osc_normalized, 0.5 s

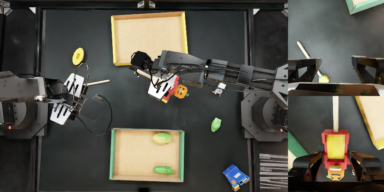R 97 -76 108, -13 -9 -99, 88 -46 -7, 51. L 28 213 135, -12 -19 -97, -93 36 4, 51. Camera 1 3 847, 7 0 -100, 1 -100 0

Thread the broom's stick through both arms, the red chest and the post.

[0.114, -0.040, -0.077, -0.039, -0.066, 0.207, -0.13, 0.184, 0.207, -0.239, 0.081, -0.051, 0.382, -0.50]
